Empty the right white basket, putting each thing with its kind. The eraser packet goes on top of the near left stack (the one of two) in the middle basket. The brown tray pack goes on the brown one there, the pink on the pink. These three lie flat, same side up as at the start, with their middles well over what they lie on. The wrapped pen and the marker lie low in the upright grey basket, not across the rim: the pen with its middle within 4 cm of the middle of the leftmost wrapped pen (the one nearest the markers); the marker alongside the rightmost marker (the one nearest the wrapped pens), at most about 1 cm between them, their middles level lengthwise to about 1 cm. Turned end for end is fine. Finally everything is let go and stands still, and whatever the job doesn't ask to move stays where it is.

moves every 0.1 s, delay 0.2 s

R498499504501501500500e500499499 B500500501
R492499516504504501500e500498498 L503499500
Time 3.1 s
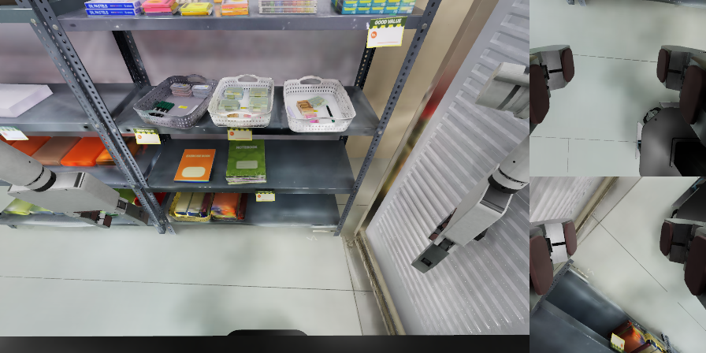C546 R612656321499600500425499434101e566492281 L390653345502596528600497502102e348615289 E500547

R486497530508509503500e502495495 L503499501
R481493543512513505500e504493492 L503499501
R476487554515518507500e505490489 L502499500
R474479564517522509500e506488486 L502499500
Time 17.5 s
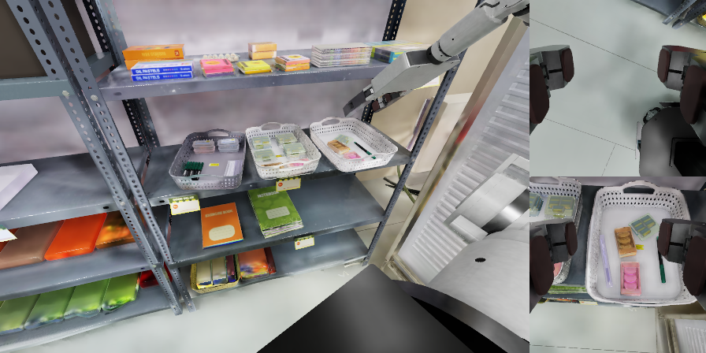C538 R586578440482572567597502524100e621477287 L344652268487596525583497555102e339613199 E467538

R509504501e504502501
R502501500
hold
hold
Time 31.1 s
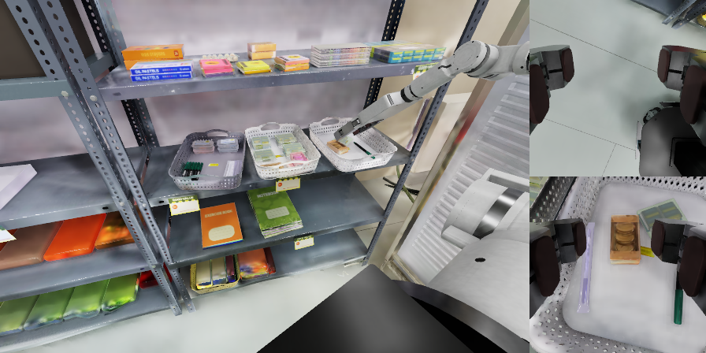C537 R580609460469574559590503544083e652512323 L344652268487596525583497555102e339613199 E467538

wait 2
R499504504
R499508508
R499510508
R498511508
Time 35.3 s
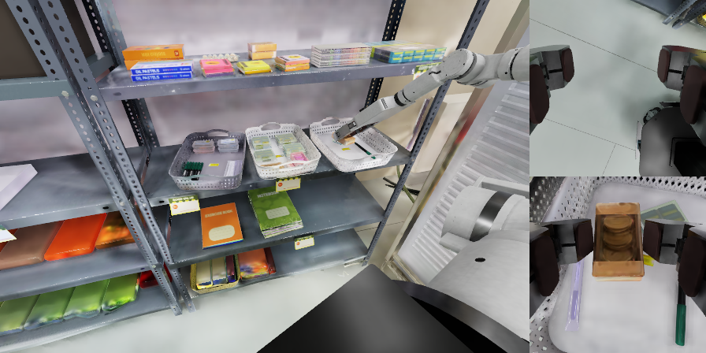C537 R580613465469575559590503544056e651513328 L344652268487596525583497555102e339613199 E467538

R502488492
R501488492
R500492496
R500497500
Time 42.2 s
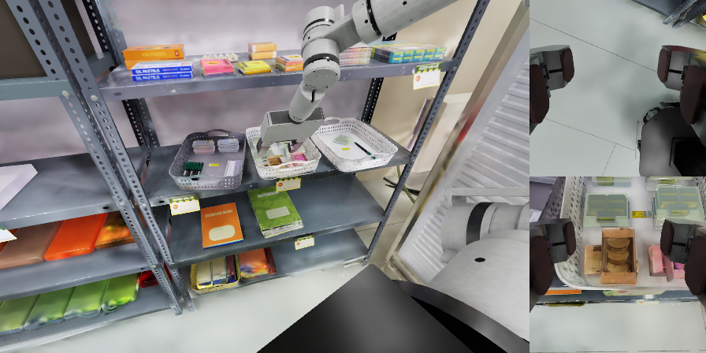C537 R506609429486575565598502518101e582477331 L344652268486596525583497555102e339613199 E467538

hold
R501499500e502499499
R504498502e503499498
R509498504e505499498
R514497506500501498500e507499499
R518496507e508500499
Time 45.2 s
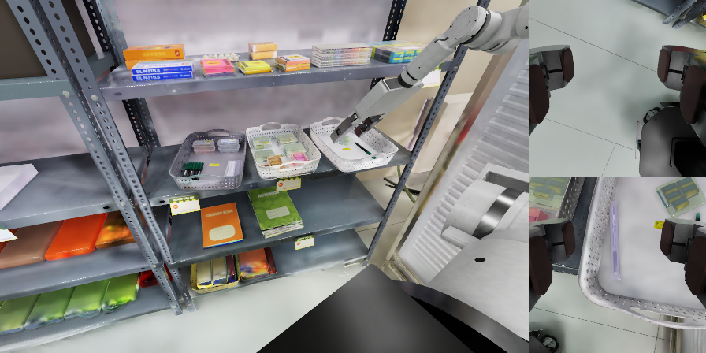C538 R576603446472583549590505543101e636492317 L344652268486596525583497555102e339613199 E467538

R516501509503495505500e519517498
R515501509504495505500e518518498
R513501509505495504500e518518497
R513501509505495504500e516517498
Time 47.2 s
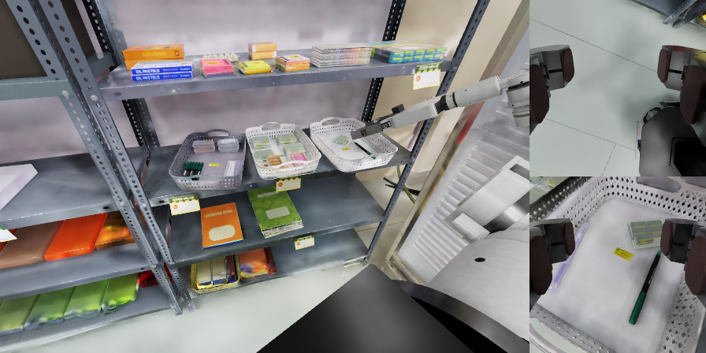C538 R595605460446560559576504565101e657517316 L344652268487596525583497555102e339613199 E467538

hold
R499503506
R498505511
R497506510
R497506510
R497507511
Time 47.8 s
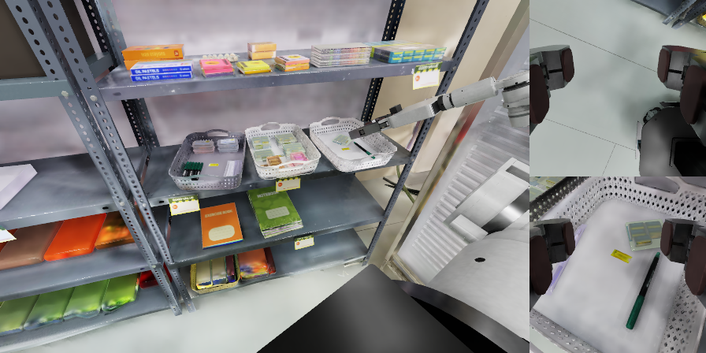C538 R594607463446560559576504565101e657518319 L344652268487596525583497555102e339613199 E467538

R497506510
R498506510
R498507512
R498507510
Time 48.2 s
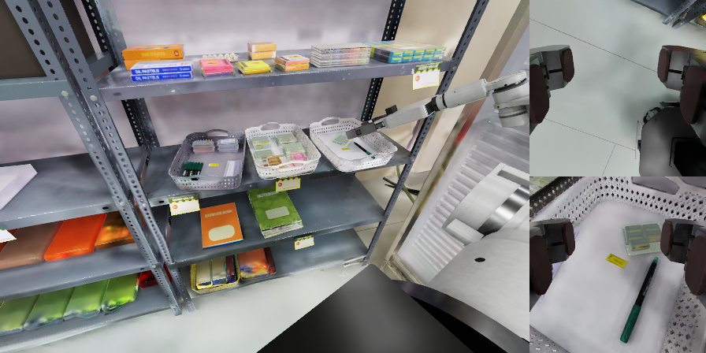C537 R593609468446560559576504565101e656520324 L344652268487596525583497555102e339613199 E467538

R497507509
R497507511
R498507510
R498507510500499500500
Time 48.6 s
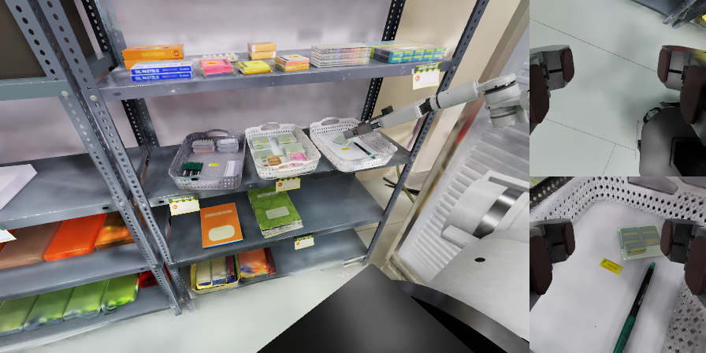C537 R592611472446560559576504565101e654522329 L344652268486596525583497555102e339613199 E467538

R497508511
R498508510
R498508509
R498508511
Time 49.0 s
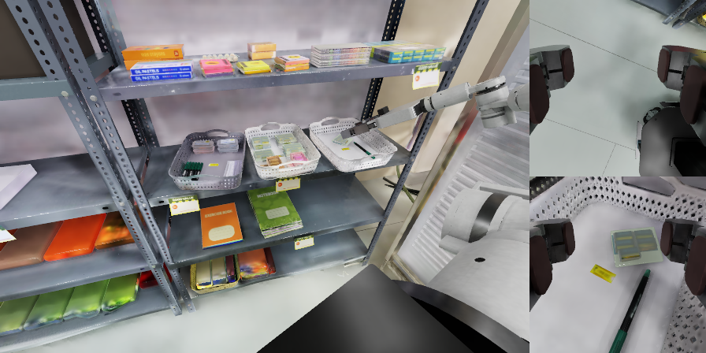C537 R591614477446560559575504566101e652523334 L344652268486596525583497555102e339613199 E467538

R498509509
R498509509
R497508510
R498508509
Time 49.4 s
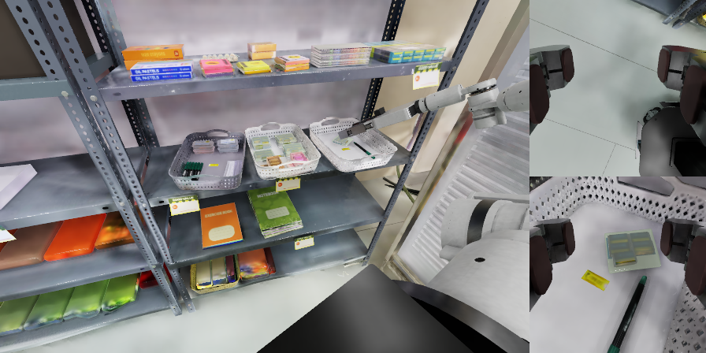C537 R590617482446560559575504566101e649523339 L344652268486596525583497555102e339613199 E467538

R498509509
R498509510
R498509509
R498510508
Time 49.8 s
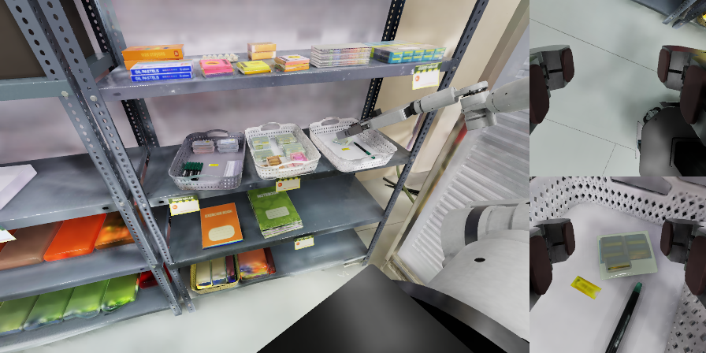C537 R589620486446560559575504566101e645524345 L344652268486596525583497555102e339613199 E467538

R498511509
R498510508
R499512505
R500514503
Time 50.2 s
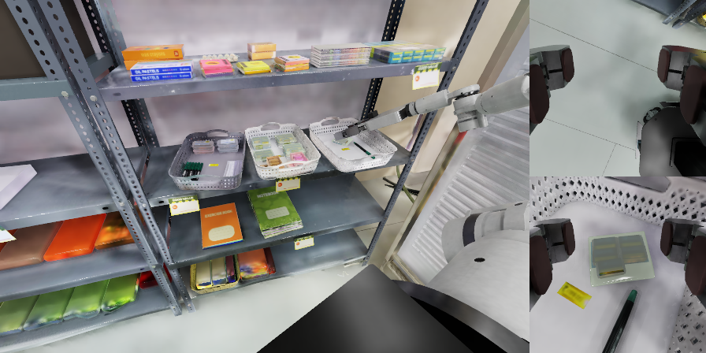C537 R588623490446560559575504566101e641525350 L344652268486596525583497555102e339613199 E467538

R500513501
R500510500
R500508500
R500505500500500500489
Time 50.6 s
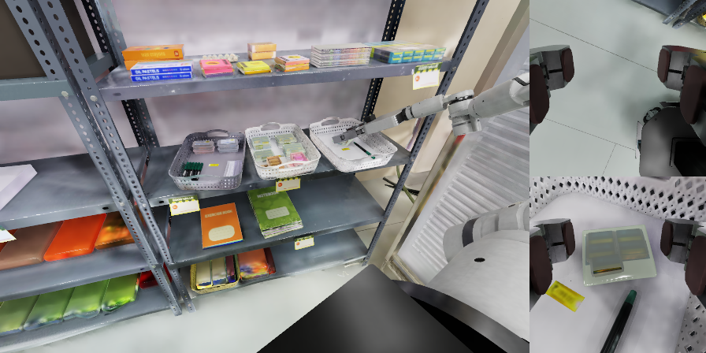C537 R588628491446560559575504566101e639527352 L344652268486596525583497555102e339613199 E467538

R500503500500500500489
R500502500499500500492
R500502500499500500493
R500501500500500500509
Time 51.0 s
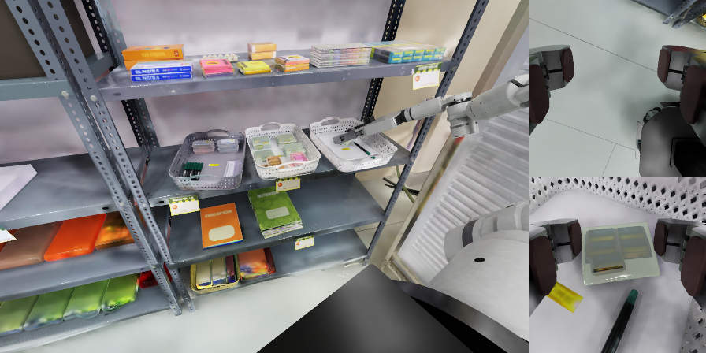C537 R588629491446560559575504566084e638527353 L344652268486596525583497555102e339613199 E467538

hold
R500499500500500500505
R500498500500500500505
R500495500500500500507
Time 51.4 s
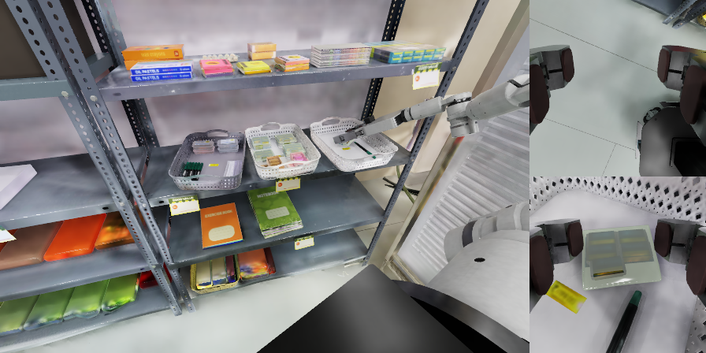C537 R588629491446560559575503566079e638527353 L344652268486596525583497555102e339613199 E467538

R500493500
R500489499500500500505
R500486499500500500505
R500486499501500500505
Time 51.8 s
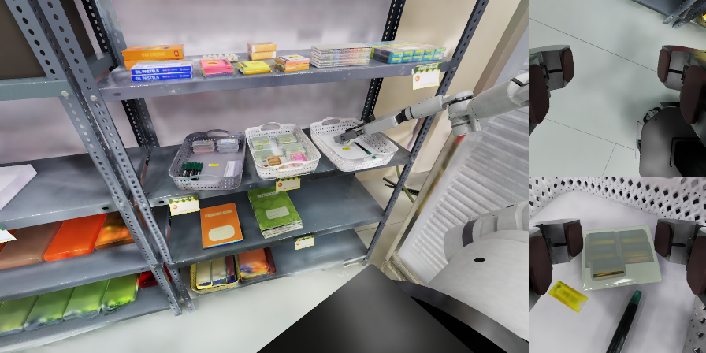C537 R588627491446560558575504566080e638527353 L344652268486596525583497555102e339613199 E467538

R501489495501500500506
R501489492500500501506
R502490493500500501505
R502490492500500500505
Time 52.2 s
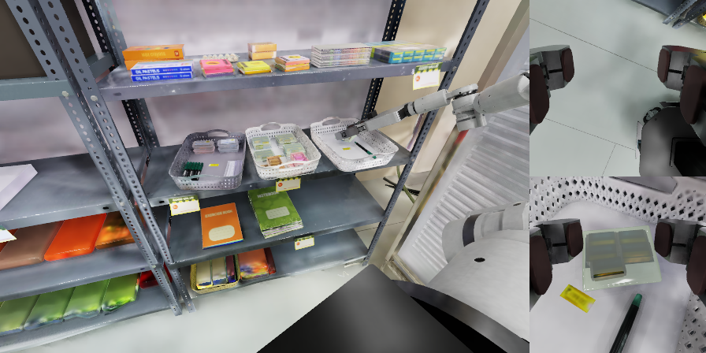C537 R588622489446560559575503566080e641524349 L344652268486596525583497555102e339613199 E467538

R502490490
R502490491
R502492490
R502492489
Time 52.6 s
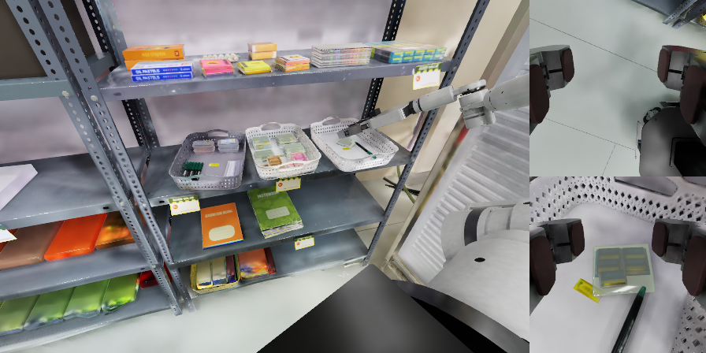C537 R589618485446561558575503566079e645523344 L344652268486596525583497555102e339613199 E467538

R502491491
R502491491
R502492490
R502492490
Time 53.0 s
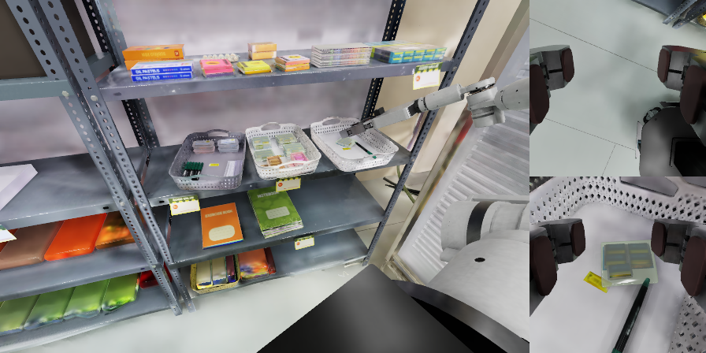C537 R590616480446561558575504566080e649523338 L344652268486596525583497555102e339613199 E467538

R502492490
R502491490
R502492490
R502492490
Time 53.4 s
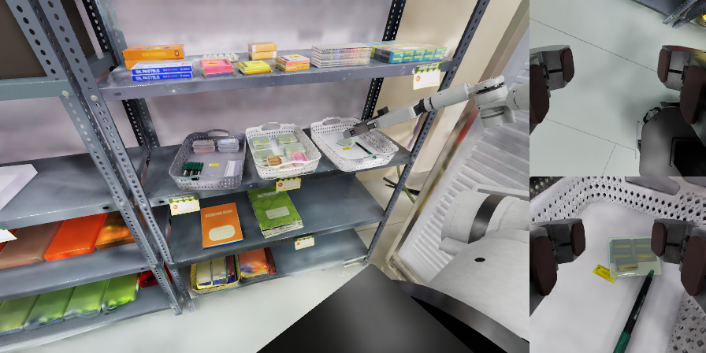C537 R592614475446561558575504566080e653523333 L344652268487596525583497555102e339613199 E467538

R502492489
R502492490
R502493491
R502493492
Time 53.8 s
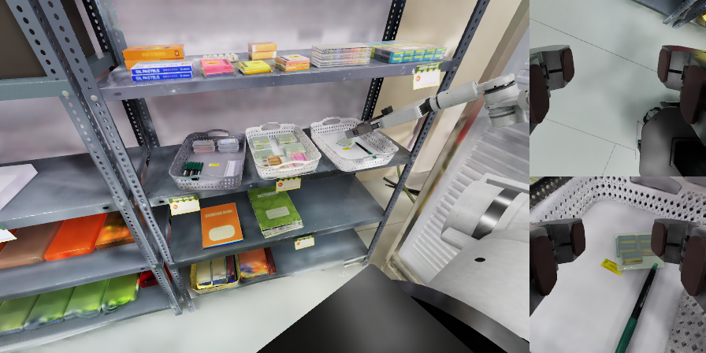C538 R593611471445560558575504566080e655522328 L344652268487596525583497555102e339613199 E467538

R501494492
R501495493
R501495494
R501496494
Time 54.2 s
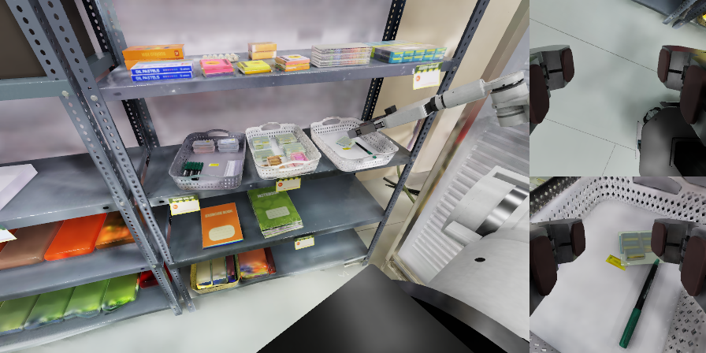C538 R594609467446560558575504566080e656521324 L344652268487596525583497555102e339613199 E467538

R501496494
R501496495
R501497496
R500497496
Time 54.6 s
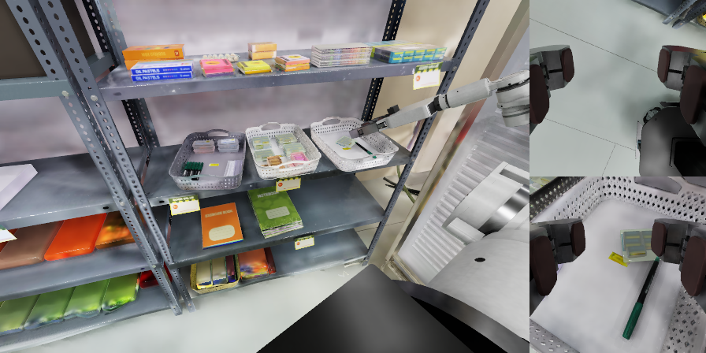C538 R594608465446560558575503566080e657520321 L344652268487596525583497555102e339613199 E467538

R500498497
R500498497
R500498497
R500498497
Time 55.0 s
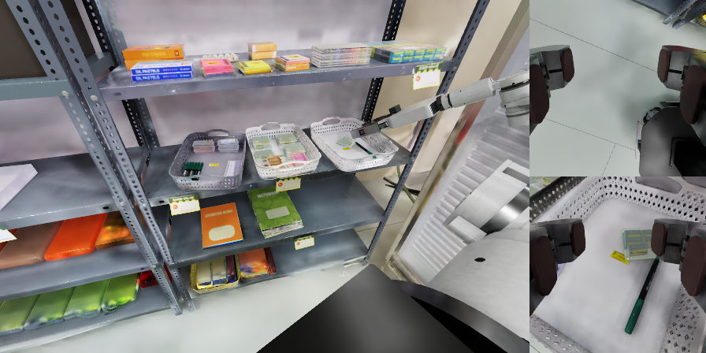C538 R595607463446560558575503566080e657519320 L344652268487596525583497555102e339613199 E467538

R500498498
R500498498
R500499498
R500499498
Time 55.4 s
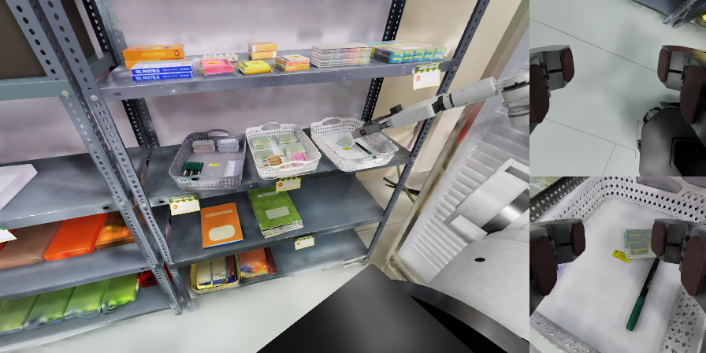C538 R595607462446560558575503566080e657519318 L344652268487596525583497555102e339613199 E467538

R500498498
R500498498
R500499498
R500499498
